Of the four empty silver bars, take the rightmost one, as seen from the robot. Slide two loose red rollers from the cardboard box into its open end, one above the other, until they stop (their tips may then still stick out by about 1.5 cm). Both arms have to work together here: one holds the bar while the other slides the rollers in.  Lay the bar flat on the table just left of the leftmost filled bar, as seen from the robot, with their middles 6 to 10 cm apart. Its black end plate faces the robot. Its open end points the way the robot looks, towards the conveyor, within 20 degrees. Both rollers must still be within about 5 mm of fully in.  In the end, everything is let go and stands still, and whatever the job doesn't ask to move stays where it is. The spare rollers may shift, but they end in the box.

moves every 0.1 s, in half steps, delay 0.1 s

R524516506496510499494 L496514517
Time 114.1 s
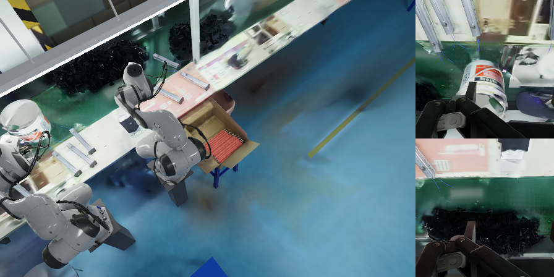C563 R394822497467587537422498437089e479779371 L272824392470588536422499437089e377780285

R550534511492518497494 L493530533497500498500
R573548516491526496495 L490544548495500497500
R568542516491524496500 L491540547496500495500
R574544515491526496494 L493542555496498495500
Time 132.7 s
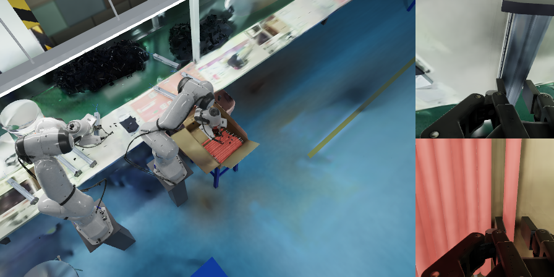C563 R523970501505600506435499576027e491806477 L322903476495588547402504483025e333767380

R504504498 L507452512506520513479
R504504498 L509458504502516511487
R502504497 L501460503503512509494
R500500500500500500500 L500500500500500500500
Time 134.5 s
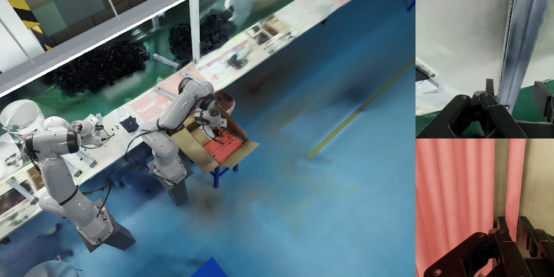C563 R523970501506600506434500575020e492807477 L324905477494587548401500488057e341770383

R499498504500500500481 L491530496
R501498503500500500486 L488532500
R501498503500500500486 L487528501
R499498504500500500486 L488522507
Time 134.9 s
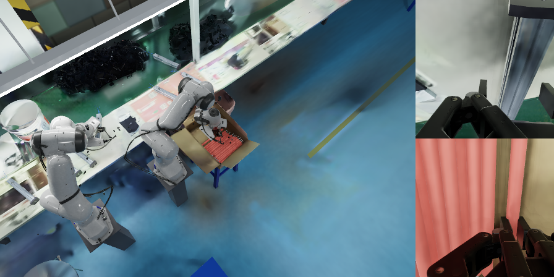C563 R523970501507600505434500575014e491807478 L325911476494588548401501485066e345773387

L489516510
L490512512
L490510512
L489510514
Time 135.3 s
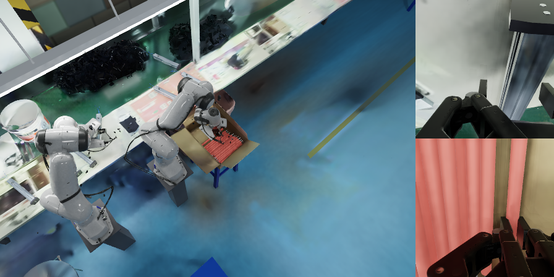C563 R523970501507600505433501575014e491807478 L325914475494588548401502485066e347776390

L488510511
L488512511504502505500
L488506511504502505500
L489500514504502505500e506508506
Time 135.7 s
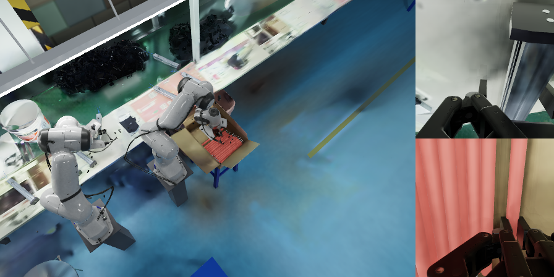C563 R523970501507600505434500575014e491807478 L325917475494588548401502485066e348778391

L489494514505500503460e503504502
L490492512505500503460
L490494508503500502460
L490494505503500502460
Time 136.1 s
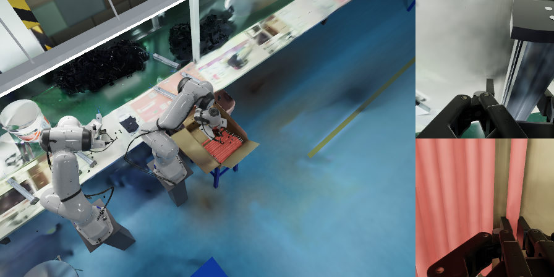C563 R523970501507600505434500575014e491807478 L324917476493587548401501485047e349779392

L492496505502502501460
L494496501502502501469
L494496501502500501469
L494496501502500501469
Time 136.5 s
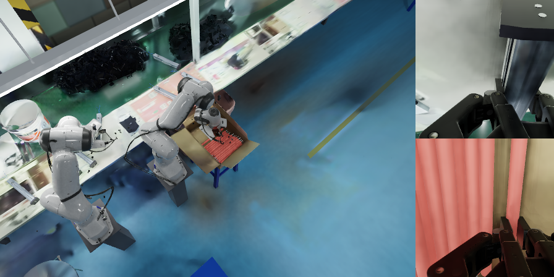C563 R523970501507600505434500575014e491807478 L324917477493587549401500486032e349779392

L497496501
hold
hold
L503498499
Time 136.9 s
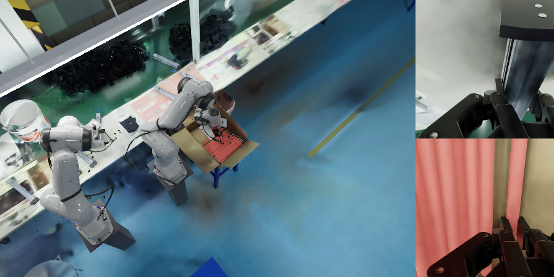C563 R523970501507600505434500575014e491807478 L323917477493587549401500486031e349779392

L503498499
hold
hold
hold
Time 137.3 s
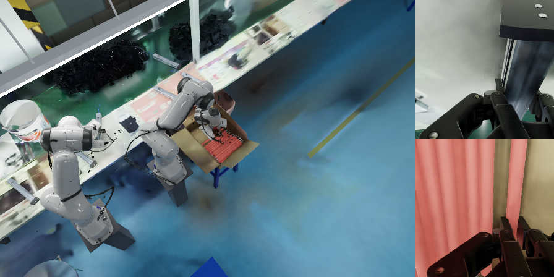C563 R523970501507600505434500575014e491807478 L323917477493587550401500486031e349779392

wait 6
R494472494 L501474498
R490446489 L501446498
R486416489 L505426503498502499490
R482396491 L508412505
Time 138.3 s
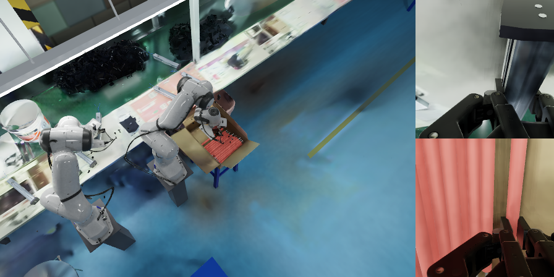C563 R523967501507600505434501575014e489804478 L323915478493586550401500486031e348778391

R477386495 L513416513498514499490
R475382498 L515424521498526499490
R475400498 L510440525499528502490
R471404498 L505448537505530503490
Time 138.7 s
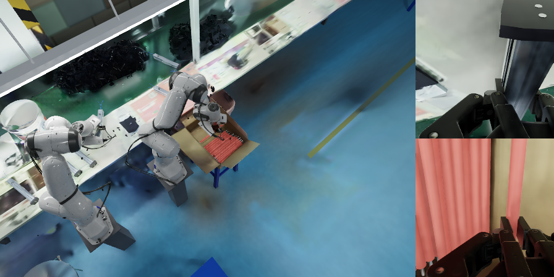C563 R521951501507600506434500575014e478790477 L328905478500587549400502497031e338770384

R477436495 L496460536501520506490
R476434494 L506466542499524504490
R477436495 L513470546498524503490e550542552
R472426496 L515468558498530503490e559552563
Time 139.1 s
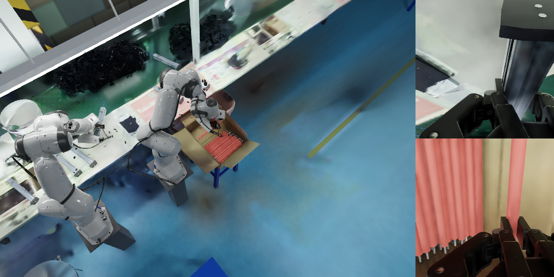C563 R518942501507600506434500575014e469781475 L329901479505587550400501507031e332770383

R461414501 L514474566497534505490e558560569
R453406503 L517484569496536507490
R460426503 L509498556497526505490
R457426503 L503498550497526505490
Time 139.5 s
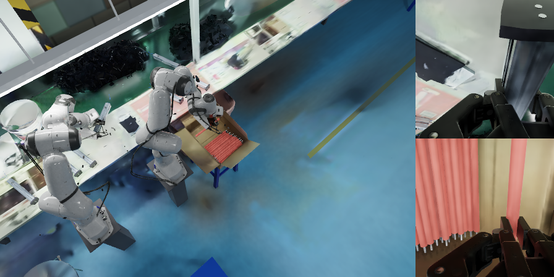C563 R513932502507600505434501575014e459773471 L334895485512587548403502522031e338774388

R458424502 L500492548497528505490
R457416500 L503482550499530504490
R465430503 L504480545499524502490
R456428509 L506474549501526498490
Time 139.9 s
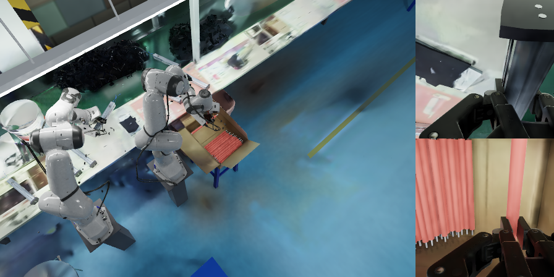C563 R507922502507600504434502575014e451765463 L337896489516588544406500535031e338779393

R454426513 L505472551505524503490
R467442514 L499476545506518502490
R477460514 L496480536504510501490
R492478512 L494486524503506499490
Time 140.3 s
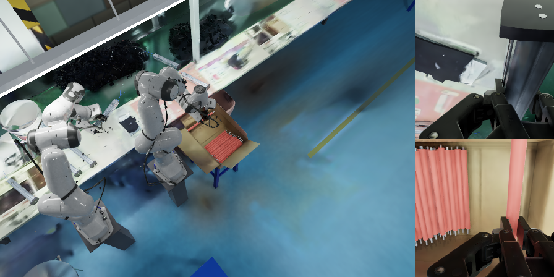C563 R500913502506600503434502575014e446759453 L339893493519588544410498544031e334780394

R508488510 L490488520
R516490513 L487488516
R519490515 L487488516
R516490515 L489488514
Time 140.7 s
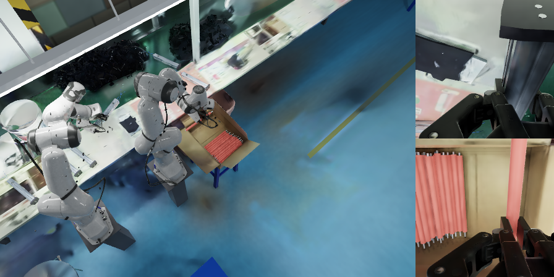C563 R499912501505600504434500576014e447758450 L338893495519587545411497546031e333781395

R515492514 L496490507
R511494512 L506494502
R507498507 L518498495
R505500503 L525500490495504497490
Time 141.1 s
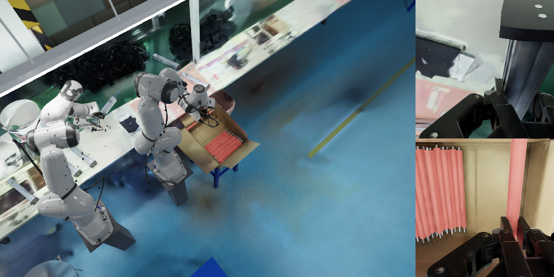C563 R500911503506600505434500575014e447758449 L334892497518587546411495545031e331782396

R504502501 L527500489495504497490
L524500489497504498490
R504502498 L521498490
R504502498 L515498491
